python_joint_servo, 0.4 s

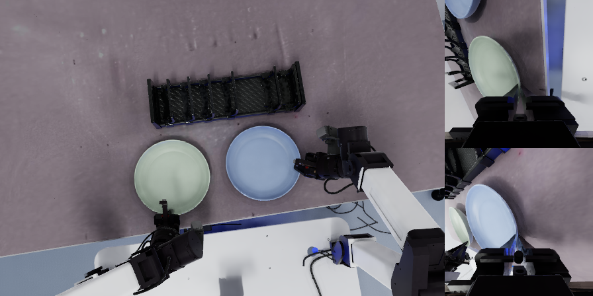R joints -4 82 33 -32 -33 14, 225 -217 20, 14 54 -83, -21 -80 -56, 4. L joints -73 74 26 -27 -31 30, 149 127 21, 54 -6 -84, -83 12 -55, 4. Camera 162 -7 929, 15 -2 -99, -12 -99 0
right.servo_j([-0.063, 1.436, 0.583, -0.566, -0.572, 0.239])
right.gripper.move(0.004)
left.servo_j([-1.266, 1.287, 0.447, -0.465, -0.547, 0.527])
left.gripper.move(0.004)

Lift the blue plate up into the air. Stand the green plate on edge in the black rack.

right.servo_j([-0.041, 1.301, 0.576, -0.599, -0.527, 0.279])
right.gripper.move(0.000)
left.servo_j([-1.243, 1.209, 0.502, -0.574, -0.494, 0.497])
left.gripper.move(0.000)
